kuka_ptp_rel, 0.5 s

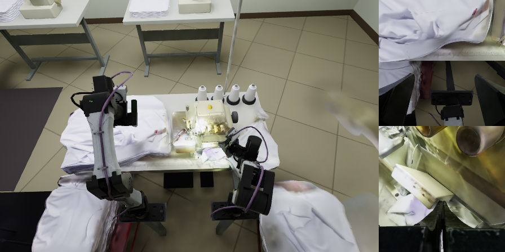R joints -19 75 17 30 -60 -25, 299 -166 84, 70 67 -24, 69 -72 1, 0. L joints 10 86 111 -86 5 9, 281 251 305, 49 0 -87, 0 -100 0, 87. Camera -195 -23 970, 57 1 -82, -2 -100 -2

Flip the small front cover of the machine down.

R: PTP_REL {A1 2.76, A2 -7.93, A3 -0.22, A4 -11.79, A5 8.80, A6 -4.24}
